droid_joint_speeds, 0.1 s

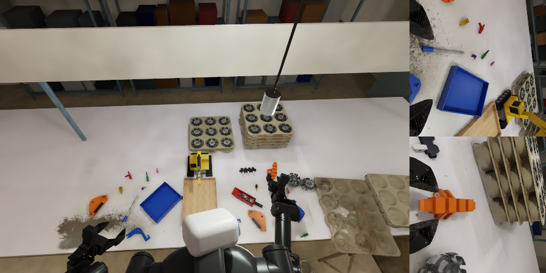R joints -6 -18 -17 -95 -29 38 -10, 577 -481 56, 83 -26 -49, -36 -92 -12, 45. L joints 32 8 61 -141 0 46 -77, 271 448 183, 76 -29 -58, -36 -93 -1, 92. Camera -57 16 1258, 64 -3 -77, -5 -100 0

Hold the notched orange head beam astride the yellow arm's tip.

[-0.06, -0.01, 0.02, 0.08, 0.01, -0.02, 0.01, 0.54, 0.00, 0.00, 0.00, 0.00, 0.00, 0.00, 0.00, 0.00]
